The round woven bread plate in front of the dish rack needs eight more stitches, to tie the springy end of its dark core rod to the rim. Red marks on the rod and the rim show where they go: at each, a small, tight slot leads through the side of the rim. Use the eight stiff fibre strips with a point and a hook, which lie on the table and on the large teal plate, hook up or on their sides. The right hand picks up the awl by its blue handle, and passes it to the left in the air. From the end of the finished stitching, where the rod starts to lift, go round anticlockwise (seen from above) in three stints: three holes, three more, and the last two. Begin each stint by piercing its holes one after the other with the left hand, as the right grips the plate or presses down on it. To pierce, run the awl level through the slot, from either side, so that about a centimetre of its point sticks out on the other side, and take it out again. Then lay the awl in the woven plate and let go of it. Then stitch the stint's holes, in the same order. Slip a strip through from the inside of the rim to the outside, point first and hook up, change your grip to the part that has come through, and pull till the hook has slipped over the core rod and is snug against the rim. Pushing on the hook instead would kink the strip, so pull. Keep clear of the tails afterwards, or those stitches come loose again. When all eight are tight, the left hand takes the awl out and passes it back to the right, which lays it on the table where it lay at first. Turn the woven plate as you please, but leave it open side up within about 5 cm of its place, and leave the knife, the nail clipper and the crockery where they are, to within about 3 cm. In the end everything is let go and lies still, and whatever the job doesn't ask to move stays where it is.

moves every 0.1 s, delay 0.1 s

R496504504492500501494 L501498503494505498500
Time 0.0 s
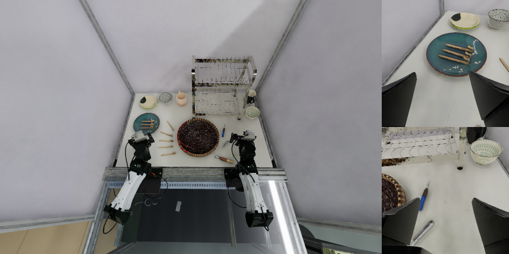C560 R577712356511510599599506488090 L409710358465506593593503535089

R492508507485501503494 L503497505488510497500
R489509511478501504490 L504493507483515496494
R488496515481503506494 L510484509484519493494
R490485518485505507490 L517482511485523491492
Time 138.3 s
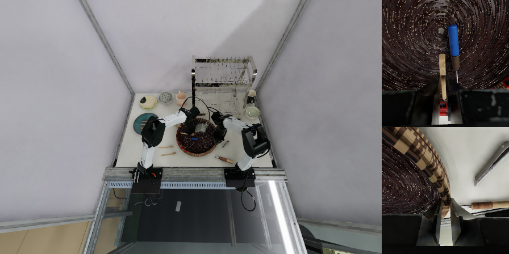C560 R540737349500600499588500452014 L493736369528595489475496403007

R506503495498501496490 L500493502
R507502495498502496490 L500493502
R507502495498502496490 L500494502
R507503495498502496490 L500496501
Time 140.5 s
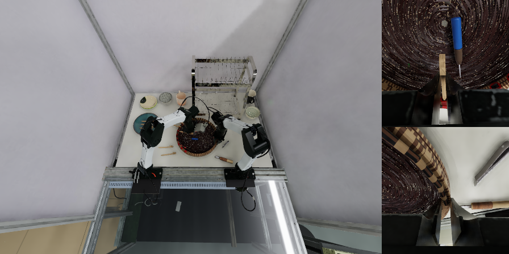C560 R540737349500600499588500452014 L491734370526596493474500403007

R506503494498501496490 L499504499
R506503494498501496490 L500504499
R506503495498501496490 L500504500
R507502495498502496490 L500504500
R507502495498502496490 L500504499
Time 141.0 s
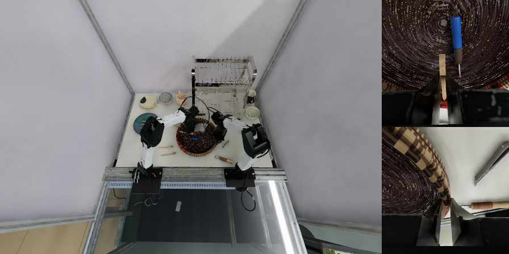C560 R540737349500600499588500452014 L491734370525597492474499403007

R506503495498502496490 L500502500
R506503495498501496490
R506503495498501496490
R507502495498502496490
R507503495498502496490 L498500500500500501494
R506503495498502496490 L497500499
R506503494498501496490 L496501500500500502494
R506503495498501496490 L495501500
R507503495498502496490 L492501501500500503494
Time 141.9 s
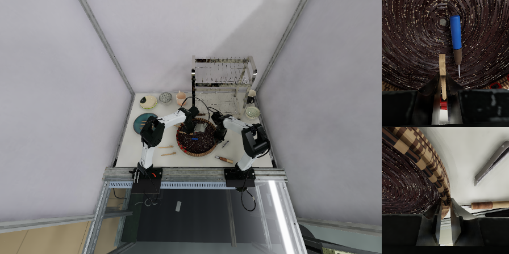C560 R540737349500600499588500452014 L491735370524597492474499403007

R507503495498502496490 L489502502501500503494
R507503495498502496490 L486502503501500505494
R506503494498501496490 L483502503501500505494
R506503494498501496490 L479501504501500506494
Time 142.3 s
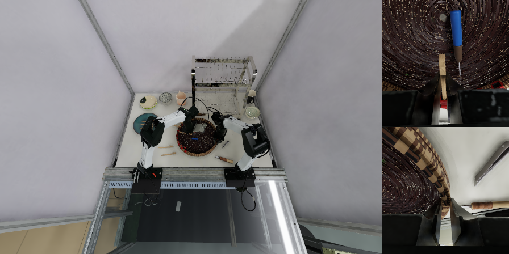C560 R540737349500600499588500452014 L489735370523597492474498403007

R506503495498501496490 L474501504501500507494
R507503495498502496490 L475501505501500506494
R507503495498502496490 L472500505501499506494
R507503495498502496490 L471498506501498505494
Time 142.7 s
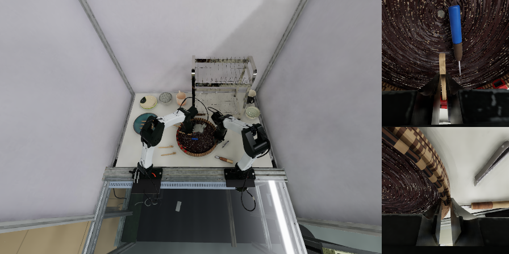C560 R540737349499600499588500452014 L487736371522597491473498404007

R506503494498501496490 L473497505502498504494
R506502494498501496490 L479494503502499504494
R506503494498501496490 L476494504502499504494
R507503495498502496490 L473494505502498505494
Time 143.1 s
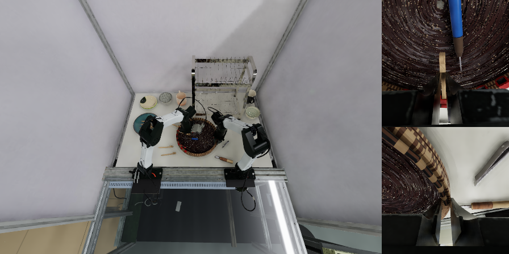C560 R540737349499600499588500452014 L485737371523597491472498404007

R507503495498502496490 L471494505502498505494
R507503495498502496490 L469494506502497505494
R506503494498501496490 L471494506502497506494
R506502494498501496490 L473495505502497507494
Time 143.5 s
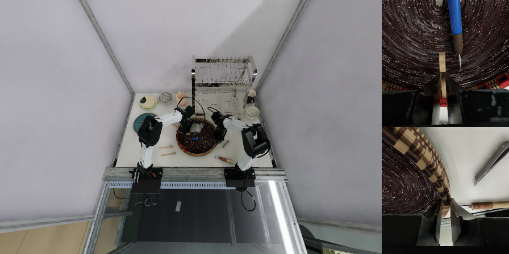C560 R540737349499600499588500452014 L484737371525596490471498404007

R506502494498502496490 L474495505502497508494
R507503495498502496490 L475495505502497508494
R507503495498502496490 L475495505502497508494
R507503495498502496490 L475495505502497508494
R506502494498501496490 L475495505502497508494
R506503494498501496490 L475495504502497508494
R506502494498501496490 L481495503502497508494
R507502495498502496490 L487495503502497508494
R507503495498502496490 L493495502502497508494
R507503495498502496490 L499495501502497508494
R506503494498501496490 L499496501502497508494
R506502494498501496490 L498496502502497507494
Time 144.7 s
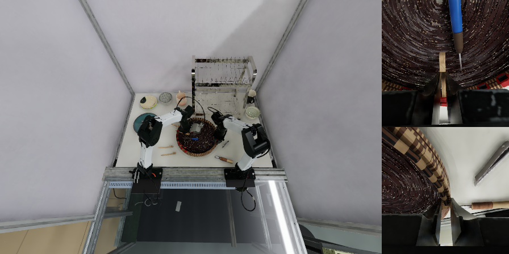C560 R540737349499600499588500452014 L484737372523597491472498404007

R507503494498501496490 L498497502502497505494
R507503495498502496490 L499498501502497504494
R507503495498502496490 L495497502502497504494
R507502494498501496490 L491497503502497504494
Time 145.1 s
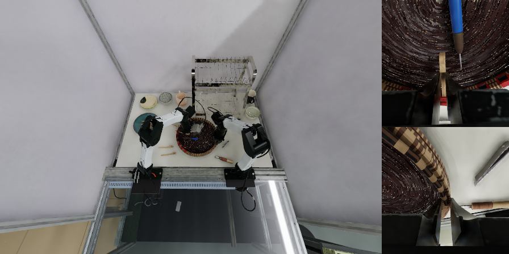C560 R540737349499600499588500452014 L484737372521597492472498404007

R506503494498501496490 L488497504502497505494
R506503494498501496490 L484497504502497505494
R507502495498502496490 L484497504502497505494
R507502495498502496490 L482497505502497505494
R507503495498502496490 L479497505502497505494
R506502494498501496490 L477497505502497506494
R506502494498501496490 L474497506502497506494
R507503494498501496490 L472497507502497507494
R507503495498502496490 L470497507502497507494
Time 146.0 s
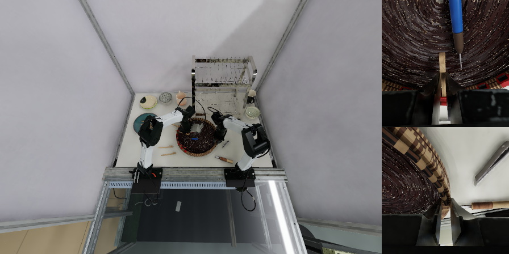C560 R540737349499600499588500452014 L484737372522597491472498404007

R507503495498502496490 L470497507502497508494
R507503494498501496490 L471497506502497508494
R507503494497501496490 L471497506503497509494
R507502494498501496490 L471497506503497509494
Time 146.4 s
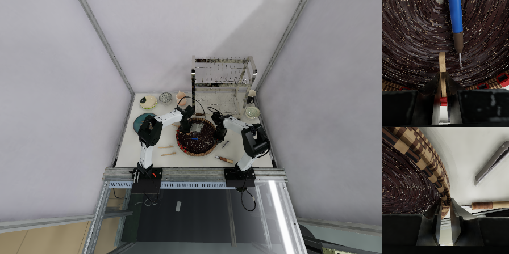C560 R540737349499600499588500452014 L484737372524597490472497404007

R507502494498501496490 L471497506503497509494
R506503494498501496490 L471497507503497509494
R507503494498501496490 L471497507503497509494
R507503494497501496490 L471497507503497509494
R507502494498502496490 L478497505503497509494
R507503494498501496490 L485497503503497509494
R506503494498501496490 L492497502503497509494
R507502494498501496490 L499497501503497509494
R507503494498501496490 L498498502503497509494
R507503495498502496490 L498498502502497508494
R507503494498501496490 L497499502502496505494
